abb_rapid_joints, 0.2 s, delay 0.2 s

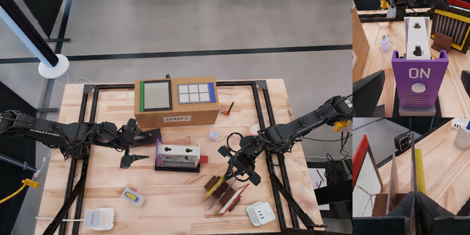R joints 19 56 29 -7 -20 -13, -155 -188 154, -57 62 -54, 73 68 0, 3. L joints -7 57 32 -1 -2 -1, -33 122 199, -7 -90 -43, -100 8 0, 79. Camera -291 9 1034, 41 -1 -91, -3 -100 -1
T_ROB_R: MoveAbsJ [18.7,55.6,28.6,-7.5,-19.8,-12.6], vmax, fine, tool0;
T_ROB_R: g_MoveTo 3.1;
T_ROB_L: MoveAbsJ [-7.2,56.9,32.4,-1.3,-1.8,-0.9], vmax, fine, tool0;
T_ROB_L: g_MoveTo 78.9;

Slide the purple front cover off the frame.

T_ROB_R: g_MoveTo 0.0;
T_ROB_L: MoveAbsJ [-6.0,66.3,33.3,7.6,-0.2,-0.1], vmax, fine, tool0;
T_ROB_L: g_MoveTo 79.4;
